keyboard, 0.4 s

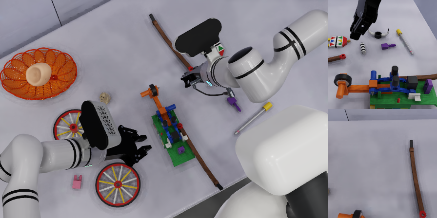R 65 1091 468, -25 89 37, 84 1 54, 18. L -44 1107 306, 64 71 29, 42 -1 -91, 19. Camera 1205, 0 94 33, 100 0 0

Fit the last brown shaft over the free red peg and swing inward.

R> a1 f54 w47 i6 q1 j4 L> x1
